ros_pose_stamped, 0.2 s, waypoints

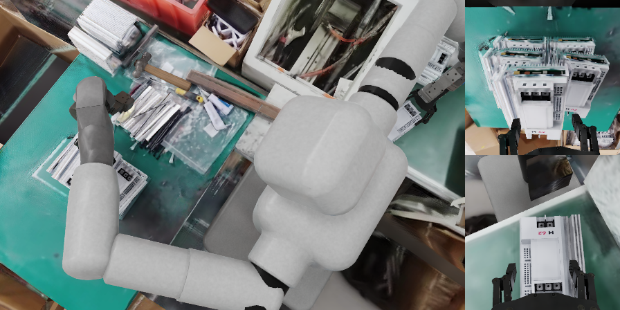R -149 -468 105, 20 57 -79, 94 -35 -1, 71. L 507 183 314, 11 28 -95, -99 -3 -12, 72. Camera 71 205 1414, 13 -19 -97, -84 -55 0
right_pose: {position: {x: -0.1493, y: -0.4676, z: 0.1050}, orientation: {x: -0.778, y: -0.539, z: -0.260, w: 0.189}}
right_gripper: {position: 0.0713}
left_pose: {position: {x: 0.5071, y: 0.1828, z: 0.3138}, orientation: {x: -0.714, y: 0.683, z: 0.058, w: 0.140}}
left_gripper: {position: 0.0723}

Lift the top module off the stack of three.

right_pose: {position: {x: -0.1494, y: -0.4676, z: 0.1050}, orientation: {x: -0.779, y: -0.539, z: -0.260, w: 0.189}}
right_gripper: {position: 0.0724}
left_pose: {position: {x: 0.5089, y: 0.1842, z: 0.3148}, orientation: {x: -0.714, y: 0.682, z: 0.063, w: 0.145}}
left_gripper: {position: 0.0724}
